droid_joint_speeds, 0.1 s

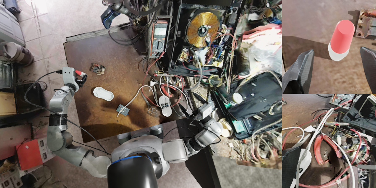R joints 18 -15 -72 -39 22 46 82, 161 -287 106, 90 35 -27, 35 -94 -4, 82. L joints -83 66 -76 28 -86 41 -9, 431 212 51, 66 -22 -72, -33 -95 -1, 50. Camera 199 -59 705, 8 -3 -100, -26 -96 1

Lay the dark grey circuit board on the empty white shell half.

[0.00, 0.00, 0.00, 0.00, 0.00, 0.00, 0.00, 0.00, 0.01, 0.35, 0.05, -0.42, -0.14, 0.07, 0.11, 0.38]
